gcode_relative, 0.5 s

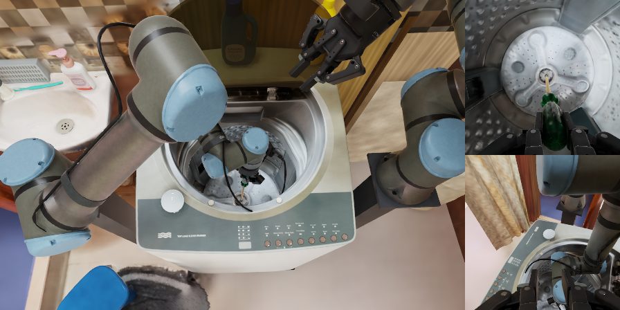R 77 -122 362, -30 64 -71, 91 42 0, 32. L 112 -34 -262, 0 6 -100, -68 -74 -4, 26. Camera -274 5 824, 40 1 -92, -3 -100 -2

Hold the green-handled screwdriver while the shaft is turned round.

T1 G91 G1 X0.0 Y0.0 Z0.0 A0.0 B0.0 C0.0 S32.1
T2 G91 G1 X-0.1 Y0.2 Z7.3 A0.0 B0.0 C0.0 S0.0
